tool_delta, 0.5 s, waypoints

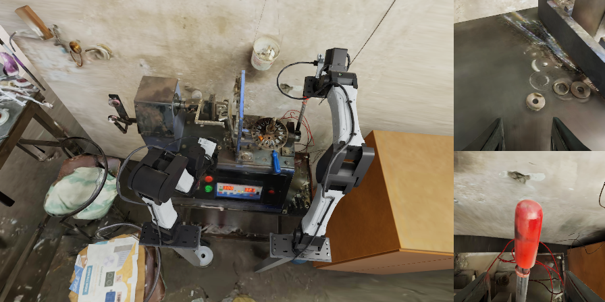R 332 696 646, 5 78 62, 100 0 -8, 54. L -41 903 495, 37 48 80, 91 0 -42, 36. Camera 1266, 2 88 48, 100 -2 0

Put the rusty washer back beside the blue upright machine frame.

R500500500500500500501 L502507542498499501501
